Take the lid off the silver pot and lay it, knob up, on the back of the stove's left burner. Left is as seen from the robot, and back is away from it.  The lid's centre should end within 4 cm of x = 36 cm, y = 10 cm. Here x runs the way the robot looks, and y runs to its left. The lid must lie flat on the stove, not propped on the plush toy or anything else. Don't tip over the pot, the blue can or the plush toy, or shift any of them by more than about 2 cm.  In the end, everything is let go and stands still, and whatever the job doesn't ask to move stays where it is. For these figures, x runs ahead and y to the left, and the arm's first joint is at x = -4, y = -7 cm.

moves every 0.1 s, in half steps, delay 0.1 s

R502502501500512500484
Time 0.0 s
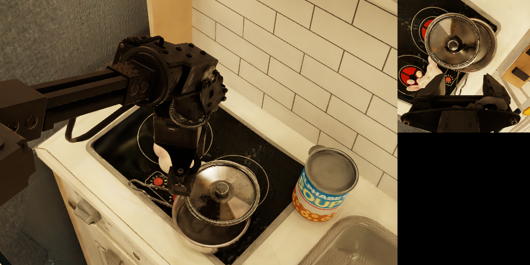C552 R499631332496600501480500402051

R509500503499524498484
R516504504499532498492
R523508506499538496500
R533514507497540497500
R538522507498538499500
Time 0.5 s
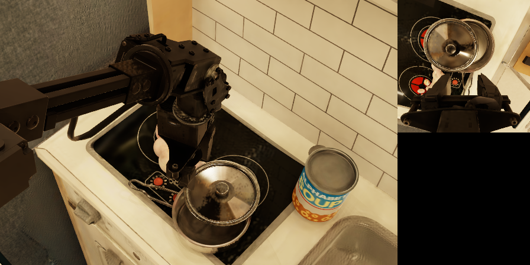C552 R500630333497600502456500410036

R528522502498522499500
R524522503498522499500
R526522505498530499500
R524522503498524499500
R521522500498522499500
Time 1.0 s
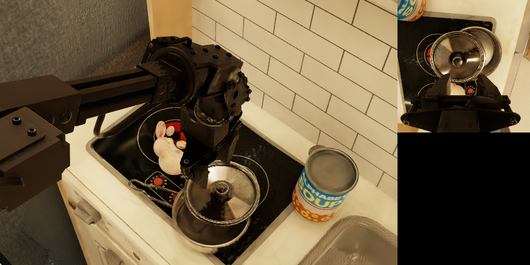C552 R505633335497600502435500424036

R519522501498524499500
R517522501498526499500
R513518500498516499500
R512518498495520497500
R512520498497534497500
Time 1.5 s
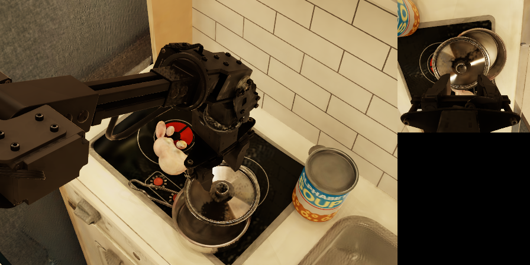C552 R507636335498600502422500438036

R510520499498528499500
R508516498496520499500
R505514496496512499500
R506512498
R508512498
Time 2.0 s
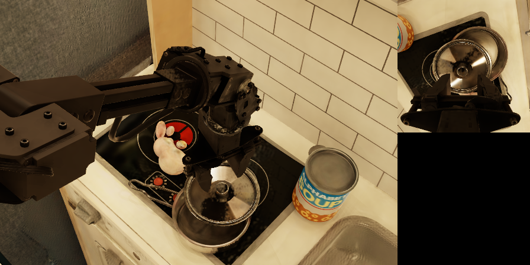C552 R508637336499600501412500453036

R508512498
R508512498
R506510498
R508510498
R508510498
R508510498
R508510498
R506510498
R506510500
R508510498
R508510498
R506510500
R508508500
R508510498
R508510498
R508510498
R506510498
R506510498
R506510498
R508510500
R508510498
R504508499
R504506501
R504504501
R508510498
R510518497
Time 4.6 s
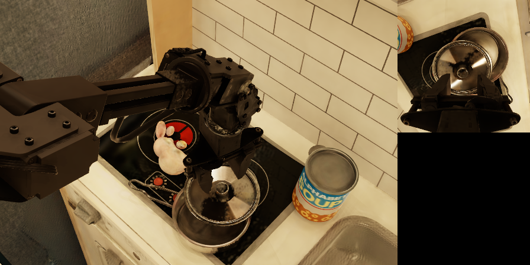C552 R508638335499600501411500453036

R508518500
R508518498
R508520498
R505518496
R505520496
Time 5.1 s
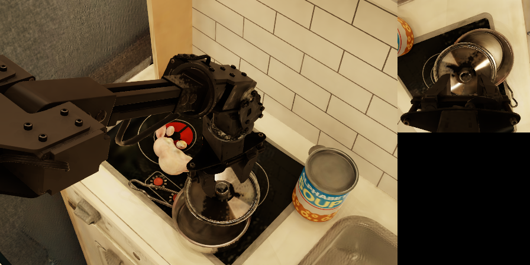C552 R509641336499600501411500454036

R503522497
R503518497
R503516497
R504518499
R503520497
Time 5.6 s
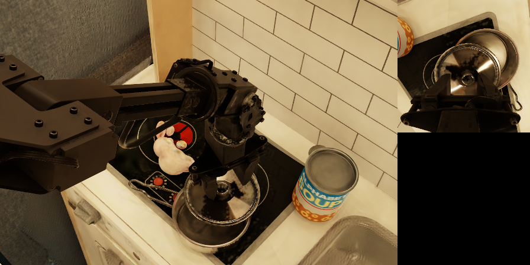C552 R510643336500600502411501454036

R501520496
R501518496
R501520498
R501522498
R500500500
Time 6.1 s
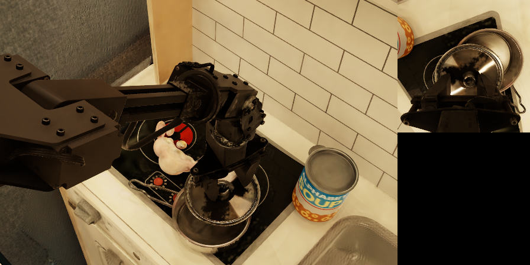C552 R511644337501600502411502455036

R500500500500500500500
R501508498
R499508498
R501506498498500501465
R499506498498500501465
R499508498500500500480
R499508498500500500485
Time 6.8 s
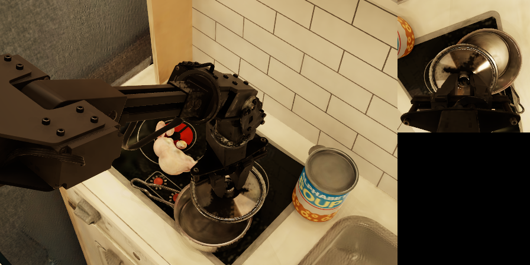C552 R511644337501600502411502455016

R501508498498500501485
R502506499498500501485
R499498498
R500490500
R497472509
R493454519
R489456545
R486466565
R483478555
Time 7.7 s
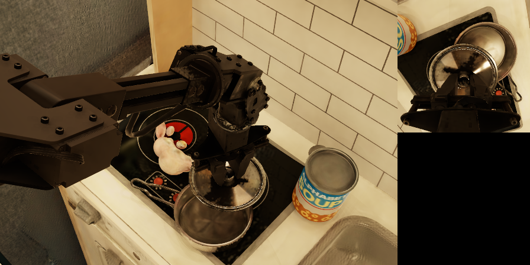C552 R510637342499600501409500457016

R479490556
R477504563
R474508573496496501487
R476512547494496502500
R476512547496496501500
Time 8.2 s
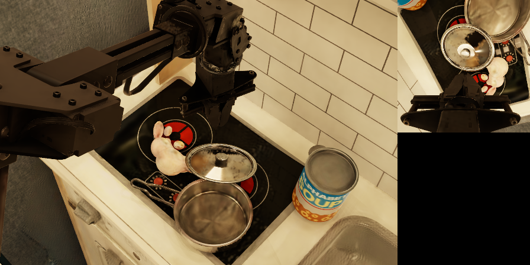C552 R506634357500600503410502456000

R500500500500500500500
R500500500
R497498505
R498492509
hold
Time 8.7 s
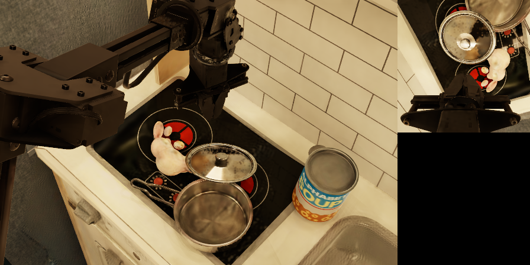C552 R505635359500600502410501456000

hold
R505502496490500501535
R510508491480500504535
R520520482474500504525
R520534475472502504506
R518532478478502504500
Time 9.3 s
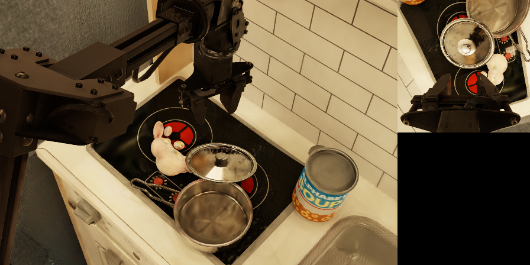C552 R507636357498599489411493454035

R516520485486502502500
R514518485484502503500
R510520484482500503500
R508524485482500503500
R509522487484502503500
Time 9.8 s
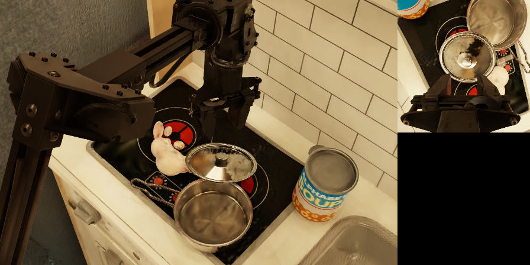C552 R509639354496598478411487456035

R507520489486502502500
R505520488484502503500
R504520486482502503500
R503514491488500502500
R503512495
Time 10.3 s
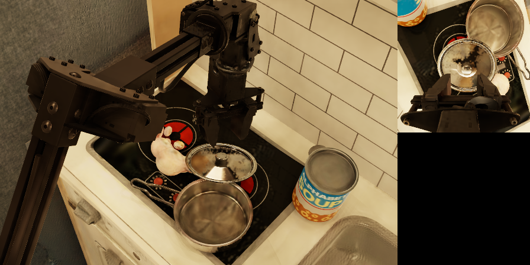C552 R510641353494595468412480458035

R503508495
R503506495
R501506496
R501506496
R502508493
R501508496
R501506496
R501506496
R501508496
R501508496
R501506496
R501506496
R501508496
R500508494
R501508496
R501508496
R501506496
R501508496
R500508494
R503506495
R501508496
R501508496
R501508496
R500512494
R501518489
R502516491
R502518491
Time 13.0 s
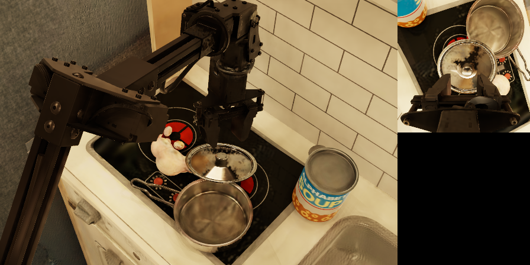C552 R510642352494594467412479458035

R501522489
R501520489
R503518491
R503522491
R502520491
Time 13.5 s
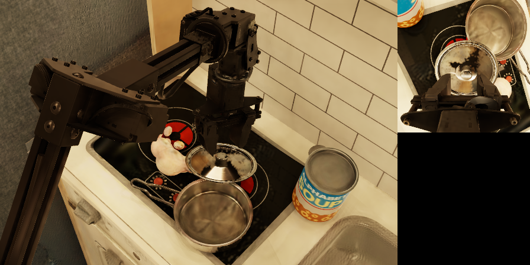C552 R510645351494594467412480458035

R503518491
R503518491
R503520491
R503522489
R503518491
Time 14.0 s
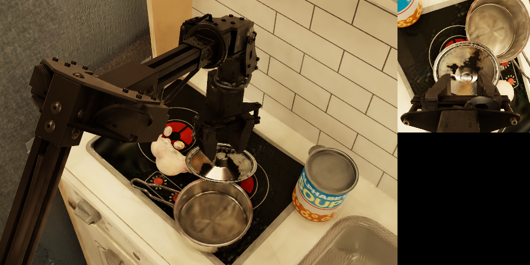C552 R510647351494594467412480457035

R504512493
R504512493
R504512493
R505510494
R503510495
R505510494
R505510494
R505508494
R505508494
R505510494
R505510494
R502510493
R505510494
R505510494
R505510494
R505510494
R505510494
R503508495
R505508494
R503508497
R501508496
R503506495
R501508498
R503508495
R503508495500502500492
R501510496500502500492
R503510495498502501469
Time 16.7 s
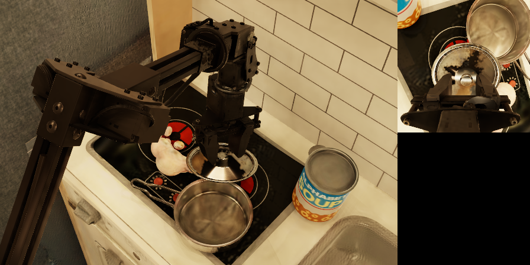C552 R510648350494594467412480458028

R503510495498502501472
R503508495498500501484
R503508495498500501484
R501508496500502500485
R500502494502502499490
R503494495506500498490
R501474498510500499490
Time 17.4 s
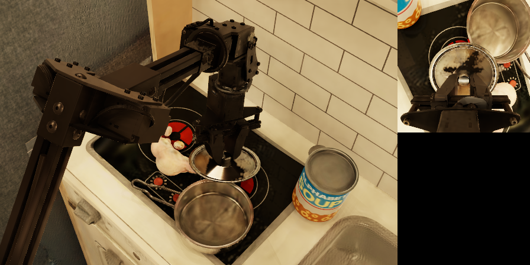C552 R510648350495594467411480458017

R500454500512502498490
R496448514514502498490
R491436534518500497490
R482440558520500496490
R471454571518500497490
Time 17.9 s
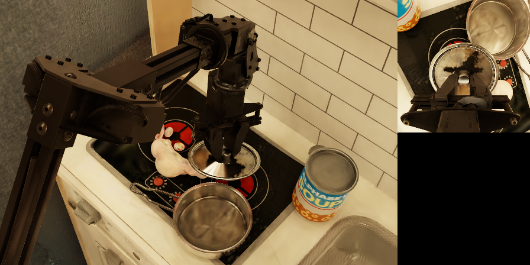C552 R510644351495596471411483459017

R472466554513498496490
R464484555510496499490
R461490566511498501490
R469492557509498502490
R464518548505496503490
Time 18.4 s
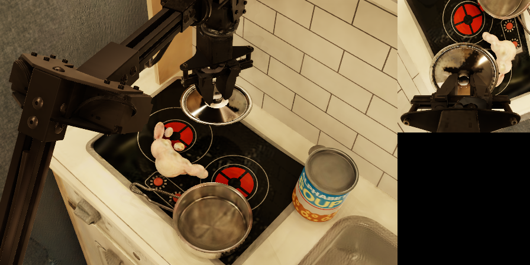C552 R506634367500599486410494457017

R463526551507496502490
R474518537507498502490
R476528524507498502490
R481534520506498500490
R484532517506498500490
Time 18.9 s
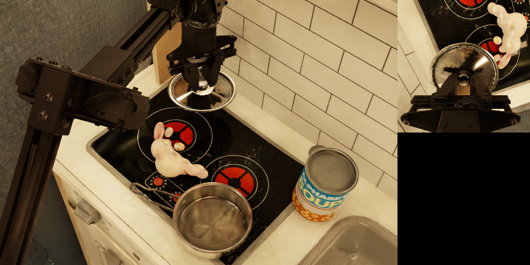C552 R503639375501600493410498456017

R483524512
R483520507505500503490
R487522506507500502490
R489520503505500503490
R489512505506498500490
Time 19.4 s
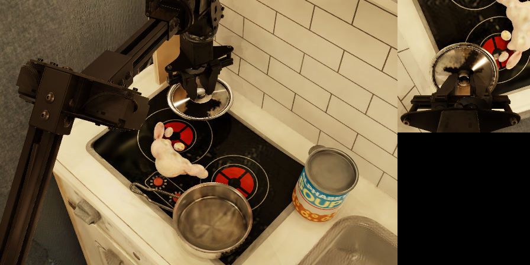C552 R502645376501600496410499456017

R489510505506498500490
R489508505507498502490
R490502507507498502490
R491502505
R492498507
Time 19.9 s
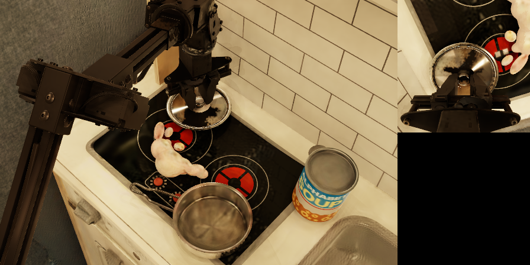C552 R501649376501600498410500457017

R490494507
R492494507
R492494507
R492494507
R492494507
R492494507
R492494507
R493494504
R493494504
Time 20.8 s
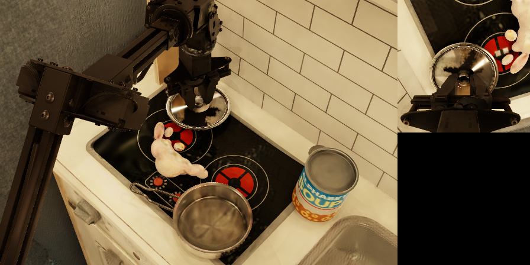C552 R501649376501600499410500457017

R493494506
R493494504
R493494504
R493494506
R493494506
R493492506
R493494504
R493494504
R493494506
R493494506
R493494504
R493494504
R493494506
R493494506
R493492506
R491498505
R489504505
R488506508
R487508506
R487510506
R489512503
R489514503
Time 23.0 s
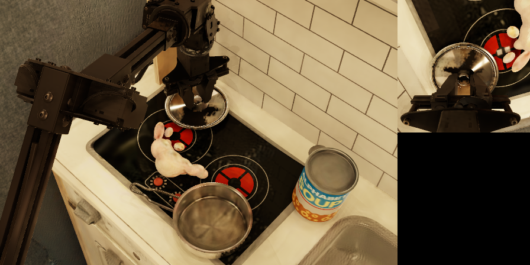C552 R501650377502600500410502456017

R490518503
R490520501
R492520500
R490520501
R500500500500500500490
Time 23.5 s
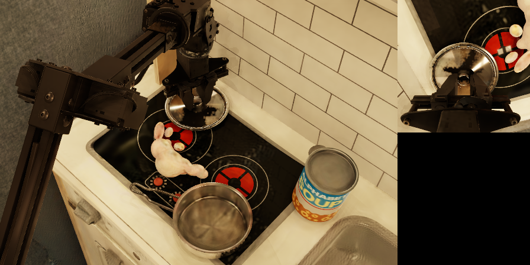C552 R501651378502600501410502456017

R500500500
R496508499
R496508499
R496506499498500501514
R496508499498500501513
R498508499500500500509
R496508499
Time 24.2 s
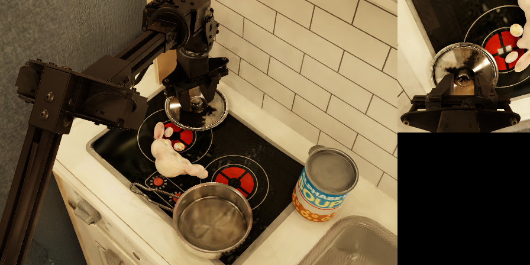C552 R501651378502600502410503456028

R496506499
R498504499
R496500499498498501523
R496494499498498501523
R496474499498500501512
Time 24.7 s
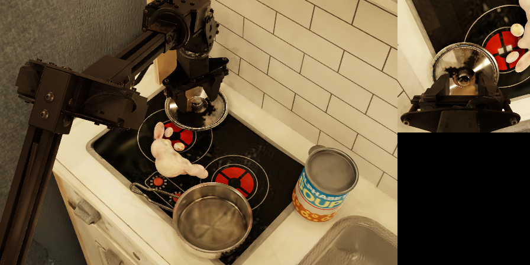C552 R501651378502600502410503456044

R496458499
R496446501
R499442502
R500440506
R500442506
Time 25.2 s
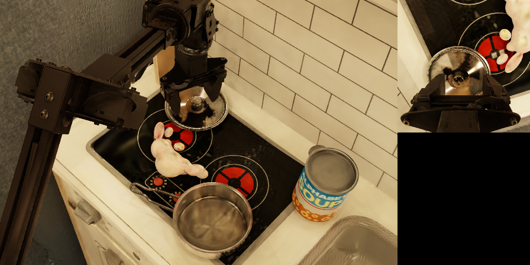C552 R500647376499600496410498456050

R499450504
R499460504
R499468504
R501470504
R501472504
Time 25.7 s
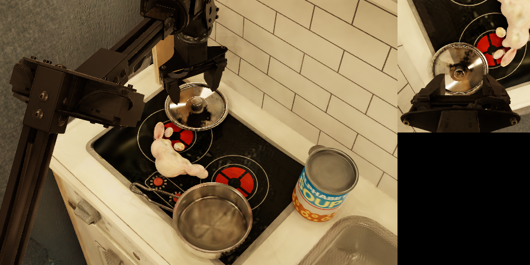C552 R500644376500600497410498456050

R499474504
R499472504
R499472504
R499474504
R499472504
R499474504
R499474504
R499474502
R501474502
R499474502
R499474502
R499474502
R501474502
R499474502
R499476502
R499478502
R499480502
R499484502
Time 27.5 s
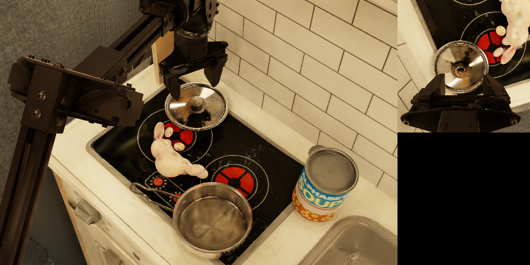C552 R500642377500600498410499456050

R499484502
R499484502
R499484502
R501484502
R501484502
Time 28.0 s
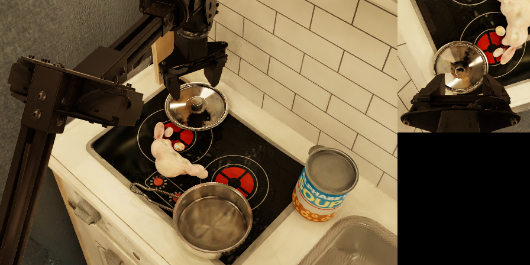C552 R500642376500600497410499456050

R499484502
R499486502
R499486502
R499484502
R501486502
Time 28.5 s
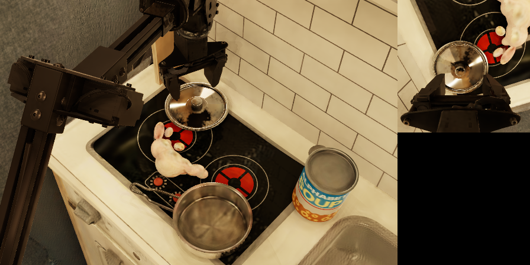C552 R500642376500600497410499456050

R499484502
R499484502
R501486502
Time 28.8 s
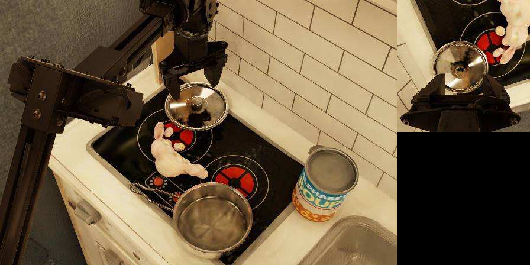C552 R500642376500600497410499456050

R499484502
done
